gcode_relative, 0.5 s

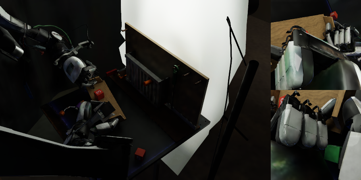R 399 -50 61, 68 -18 -72, -25 -97 1, 8, tips 38 88 62, 38 52 68, 24 73 2, 39 70 -12, 51 69 -27. L 458 184 65, 52 -14 -84, -25 -97 0, 8, tips 13 -91 84, 11 -56 84, 14 -77 23, 30 -77 13, 48 -76 3. Camera 55 -595 775, 47 58 -67, 77 -63 0

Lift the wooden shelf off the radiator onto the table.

T1 G91 G1 X1.0 Y0.6 Z1.7 A0.4 B-0.4 C-0.5 S25.5
T1 M100 (thumb) -0.1 3.0 1.0
T1 M100 (index) 0.2 -2.5 1.0
T2 G91 G1 X1.5 Y1.4 Z0.7 A-0.8 B0.1 C-0.2 S26.4
T2 M100 (thumb) -0.6 -3.6 1.3
T2 M100 (index) -0.1 2.7 1.1
